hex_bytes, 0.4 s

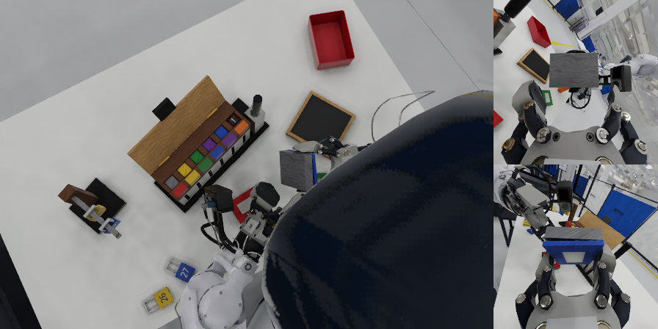R 97 838 154, -99 0 -14, -13 -35 93, 71. L 75 834 116, 56 1 83, 42 -87 -28, 106. Camera 1023, 0 98 19, 100 0 0

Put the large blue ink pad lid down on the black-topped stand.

800800800800800800B9880080C89B800800800000
